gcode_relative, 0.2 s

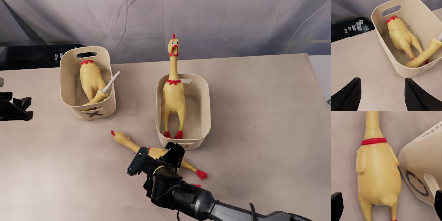R 265 -8 146, 47 0 -88, 74 -55 39, 99. L 426 374 302, 69 -17 -71, -32 -94 -9, 48. Camera 71 -3 905, 44 -3 -90, -6 -100 0

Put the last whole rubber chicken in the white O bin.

T1 G91 G1 X-2.9 Y1.6 Z-3.7 A-0.8 B0.5 C0.8 S99.6
T2 G91 G1 X0.0 Y0.0 Z0.0 A0.0 B0.0 C0.0 S48.8
